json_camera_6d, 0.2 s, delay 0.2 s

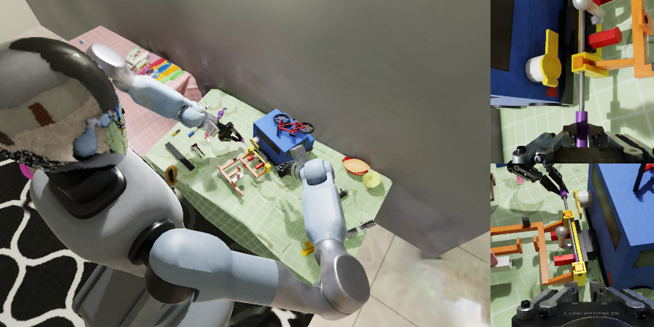R 129 15 1162, -31 -6 95, 88 -40 26, 14. L -19 -112 1340, 64 27 72, -61 75 27, 13. Camera 1122, 0 -55 -84
{"right": {"position": [0.129, 0.015, 1.162], "rotation": [-0.365, -0.915, -0.173, 0.878, -0.400, 0.263], "gripper": 0.014}, "left": {"position": [-0.019, -0.112, 1.340], "rotation": [0.463, 0.611, -0.642, -0.610, 0.746, 0.269], "gripper": 0.013}}

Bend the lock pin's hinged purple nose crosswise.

{"right": {"position": [0.129, 0.015, 1.162], "rotation": [-0.364, -0.915, -0.174, 0.878, -0.400, 0.263], "gripper": 0.013}, "left": {"position": [-0.014, -0.106, 1.336], "rotation": [0.462, 0.611, -0.643, -0.610, 0.745, 0.270], "gripper": 0.000}}
